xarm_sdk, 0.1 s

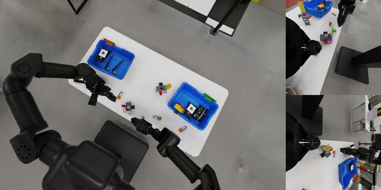R 258 -18 120, -2 70 -71, 100 2 0, 0. L 310 174 108, -9 -49 -87, -33 83 -44, 0. Camera 292 -82 1152, 15 9 -98, 52 -85 0
right.set_servo_cartesian([257.9, -18.1, 119.5, -179.7, -44.7, 91.2])
right.set_gripper_position(0)
left.set_servo_cartesian([309.8, 173.6, 108.4, -152.9, -13.6, -165.1])
left.set_gripper_position(0)

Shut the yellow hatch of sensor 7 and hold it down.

right.set_servo_cartesian([258.0, -18.1, 119.6, -179.7, -44.7, 91.2])
left.set_servo_cartesian([305.5, 172.3, 102.2, -153.9, -18.1, -156.3])
